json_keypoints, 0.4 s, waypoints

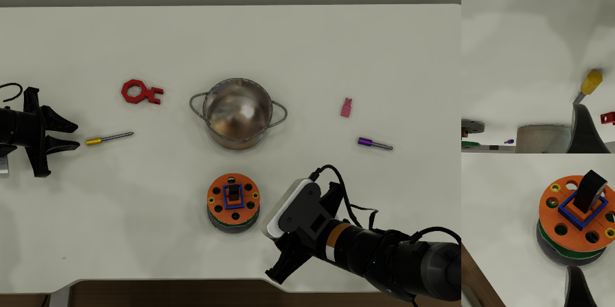R 195 -69 140, 41 58 -71, 81 -58 -1, 42. L 360 296 49, 19 -66 -73, 96 28 -1, 27. Camera 6 -3 885, 37 1 -93, 3 -100 0
{"right": {"points": [145.9, -137.8, 225.0, 169.6, -50.7, 140.1, 219.7, -86.6, 139.7]}, "left": {"points": [337.3, 374.6, 136.2, 382.5, 302.4, 48.3, 337.2, 289.0, 48.8]}}

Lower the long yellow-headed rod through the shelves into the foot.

{"right": {"points": [145.9, -137.7, 225.1, 170.1, -51.0, 140.2, 219.4, -86.3, 139.8]}, "left": {"points": [345.9, 342.5, 104.1, 391.6, 272.5, 14.9, 346.5, 259.1, 14.6]}}
